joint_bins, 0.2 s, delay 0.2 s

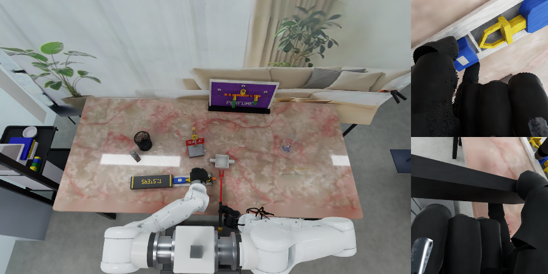R joints -56 -19 -13 -130 103 -10 -43, 201 -101 67, 75 65 -14, 23 -6 97, 24, tips 2 -135 190, 11 -162 183, -26 -133 97, -14 -131 88, 7 -125 77. L joints 81 -74 -30 -97 100 41 -46, 368 12 20, 2 8 -100, 98 18 3, 26, tips -43 131 193, -34 153 185, -41 124 94, -31 125 85, -12 122 85. Camera -35 -34 1326, 45 1 -89, 2 -100 0

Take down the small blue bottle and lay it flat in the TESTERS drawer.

128 128 128 128 128 128 128 0 128 128 128 128 128 128 128 128 128 128 128 128 128 128 128 128 130 124 112 138 122 112 108 128 128 128 128 128 128 128 128 128 128 128 128 128 128 128
